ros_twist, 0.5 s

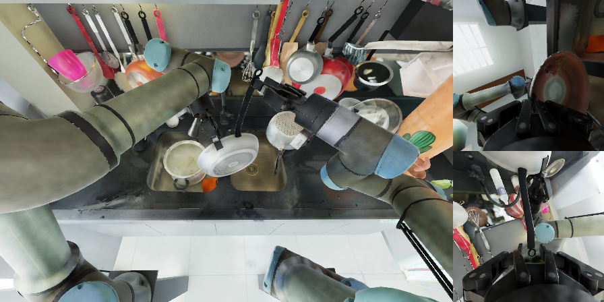R 461 -99 480, 70 72 2, -67 64 37, 44. L 415 14 281, -78 -41 -47, 57 -16 -80, 4. Camera 79 0 758, 55 -2 -83, -1 -100 2

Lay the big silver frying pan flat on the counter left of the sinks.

right_twist: {linear: {x: -0.008, y: -0.049, z: -0.002}, angular: {x: -0.02, y: -0.01, z: -0.19}}
right_gripper: {position: 0.045}
left_twist: {linear: {x: -0.037, y: 0.025, z: -0.005}, angular: {x: 0.06, y: -0.05, z: 0.04}}
left_gripper: {position: 0.000}
